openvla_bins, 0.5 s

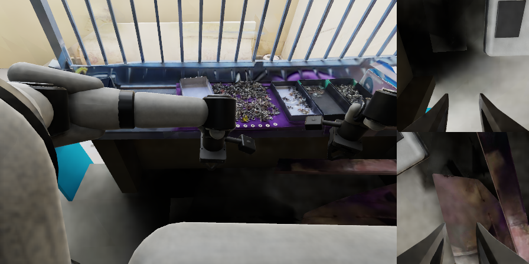R 407 66 598, 0 68 73, 47 -64 60, 32. L 38 92 580, -1 69 72, -4 72 -69, 32. Base. Camera 549, 1 -69 -72

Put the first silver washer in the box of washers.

128 128 128 128 128 128 90 128 128 128 128 128 128 89 147 127 126
